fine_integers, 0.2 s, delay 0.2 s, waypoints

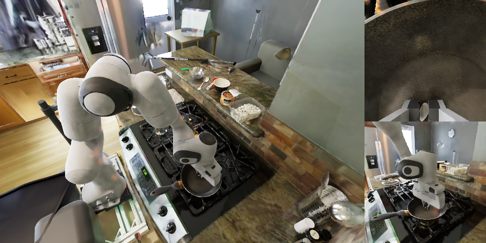R 408 -209 78, -3 0 -100, 18 -98 -1, 8. Camera 109 -512 872, 38 60 -71, 85 -53 0
40767,-20897,7849,-31219,-2828,496,841

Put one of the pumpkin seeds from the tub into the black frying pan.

42166,-21302,8449,-31277,-2843,63,3949
